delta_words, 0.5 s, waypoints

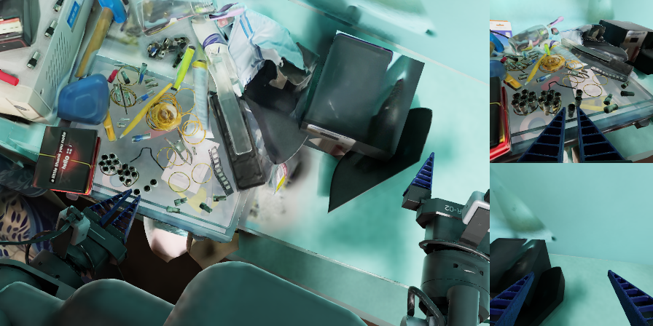R 331 891 187, 25 26 93, 96 1 -27, 103. L -187 1003 161, 58 26 77, 81 -10 -58, 17. Camera 1084, 0 98 21, 100 0 0

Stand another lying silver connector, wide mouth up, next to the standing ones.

L right 1 up 19 near 11 tipnear 15 ccw 3 tipright 5 open 6
